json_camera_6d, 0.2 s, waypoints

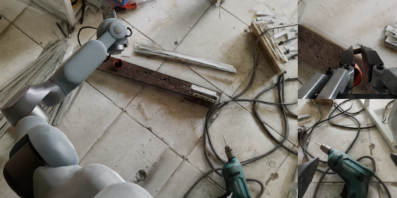R 305 327 1167, 46 -51 72, 81 57 -12, 101. L -125 -201 1446, -4 2 100, 98 -19 4, 12. Camera 1441, 0 -24 -97
{"right": {"position": [0.305, 0.327, 1.167], "rotation": [0.354, -0.642, -0.680, 0.812, 0.572, -0.116], "gripper": 0.101}, "left": {"position": [-0.125, -0.201, 1.446], "rotation": [-0.192, -0.981, 0.008, 0.981, -0.192, 0.040], "gripper": 0.012}}

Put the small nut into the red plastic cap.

{"right": {"position": [0.305, 0.327, 1.167], "rotation": [0.354, -0.642, -0.680, 0.812, 0.572, -0.116], "gripper": 0.101}, "left": {"position": [-0.126, -0.189, 1.440], "rotation": [-0.166, -0.983, 0.072, 0.986, -0.164, 0.044], "gripper": 0.000}}
